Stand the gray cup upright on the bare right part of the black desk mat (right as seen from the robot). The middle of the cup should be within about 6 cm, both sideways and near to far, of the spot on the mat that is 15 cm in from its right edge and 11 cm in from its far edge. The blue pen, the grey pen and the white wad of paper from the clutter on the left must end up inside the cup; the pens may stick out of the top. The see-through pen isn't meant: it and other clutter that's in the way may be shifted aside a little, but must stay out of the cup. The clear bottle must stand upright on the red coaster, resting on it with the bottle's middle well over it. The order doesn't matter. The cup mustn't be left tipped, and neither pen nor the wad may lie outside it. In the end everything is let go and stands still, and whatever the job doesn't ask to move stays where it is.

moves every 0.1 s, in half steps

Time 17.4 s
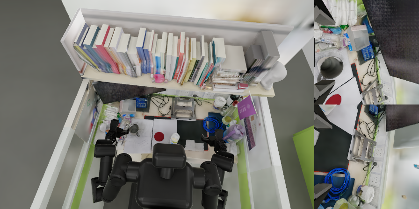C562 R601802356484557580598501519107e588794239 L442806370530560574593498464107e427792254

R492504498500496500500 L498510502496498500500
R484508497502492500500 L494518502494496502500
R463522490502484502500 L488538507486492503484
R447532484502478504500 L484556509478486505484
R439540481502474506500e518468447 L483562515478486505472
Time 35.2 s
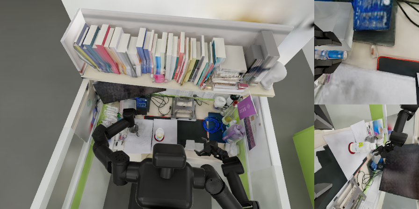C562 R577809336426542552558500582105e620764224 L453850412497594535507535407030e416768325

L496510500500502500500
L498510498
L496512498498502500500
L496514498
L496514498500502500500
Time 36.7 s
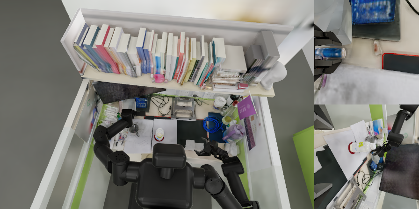C562 R577809336426542552558500582105e620764224 L451857413499594534503534406030e418769325

L500508498
L502506498
L502504496
L500504496
L500504496
L500504496
L500504496
L500504496
L500500500
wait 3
L500502498494500500495
L500504496486500499495
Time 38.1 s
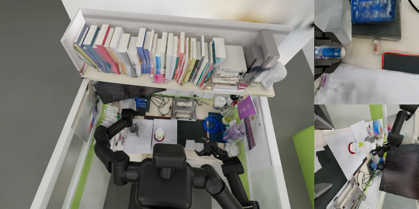C562 R577809336426542552558500582105e620764224 L451857413500595531503531405027e419769326

L500504496484500499494
L500504498484500501500
L500502498490500500476
L500500500496500500477
L500500500498500500479
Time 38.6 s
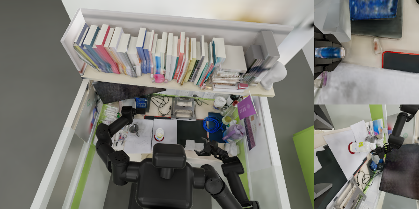C562 R577809336426542552558500582105e620764224 L451858412500597523503523403022e421768329

L500500498500500500479
L500500498500500500479
hold
hold
L498496500
L498490500
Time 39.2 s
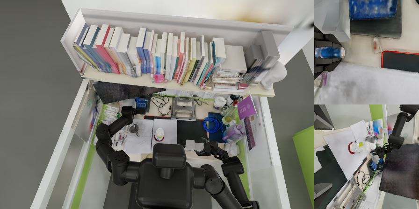C562 R577809336426542552558500582105e620764224 L451858412500597523503523403022e420768328

L500470500502498498490
L502450502506496496490
L504434502516492491490
L504428498520488489490
L506438492523484485490
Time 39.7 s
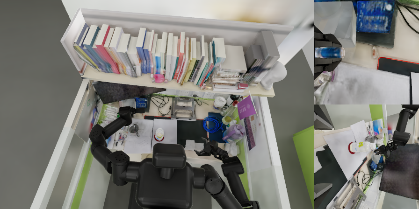C562 R577809336426542552558500582105e620764224 L452844411504594533513532406022e413766323

L508446492527482483490
L505456486527482483490
L507456488529482481490
L505458488527480481490
L503458488527480483490
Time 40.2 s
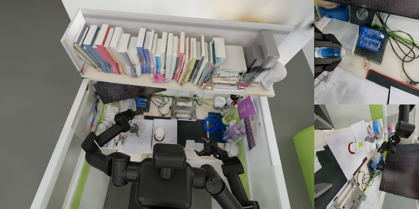C562 R577809336426542552558500582105e620764224 L454833408511581557535551421022e405769310

L503458488527480483490
L503458486527480481490
L501458486529480481490
L503458486529480481490
L507460484525480481490
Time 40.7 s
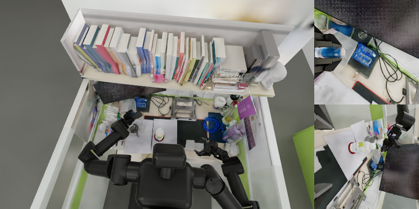C562 R577809336426542552558500582105e620764224 L455822405510562578557560445022e403775296

L505458484525480479490
L507458476521482475490e519538431
L505460468517482473490e521536427
L506458462515482469490
L506458456512484465490
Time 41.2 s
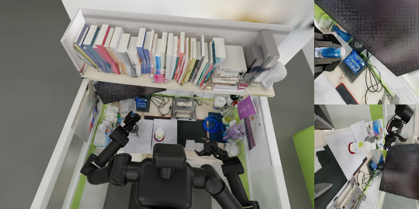C562 R577809336426542552558500582105e620764224 L457812397510545588579550465022e408783279

L504458452510484465490
L504460450508484466490
L504462454508484466490
L502466454508484466490
L498478460509486468490
